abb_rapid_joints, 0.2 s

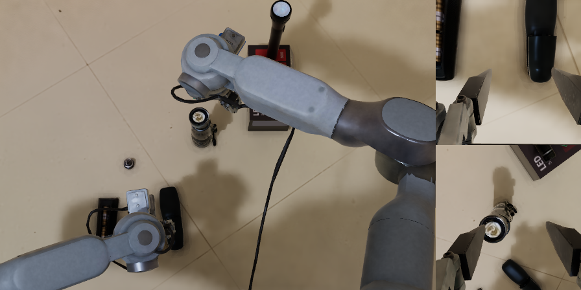R joints 5 68 -56 75 153 5 80, 537 -79 256, 10 -7 -99, -64 -77 -1, 63. L joints 28 -49 57 -109 -114 9 -71, 289 105 128, 18 1 -98, 4 -100 0, 59. Camera 97 -21 1460, 27 -3 -96, -12 -99 0
T_ROB_R: MoveAbsJ [4.7,67.7,-55.8,75.5,152.8,4.9,80.0], vmax, fine, tool0;
T_ROB_R: g_MoveTo 63.2;
T_ROB_L: MoveAbsJ [28.5,-48.5,56.5,-108.7,-113.6,9.3,-70.6], vmax, fine, tool0;
T_ROB_L: g_MoveTo 59.0;

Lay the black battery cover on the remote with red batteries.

T_ROB_R: g_MoveTo 64.2;
T_ROB_L: MoveAbsJ [28.5,-48.4,56.5,-108.8,-113.7,9.5,-70.8], vmax, fine, tool0;
T_ROB_L: g_MoveTo 59.9;
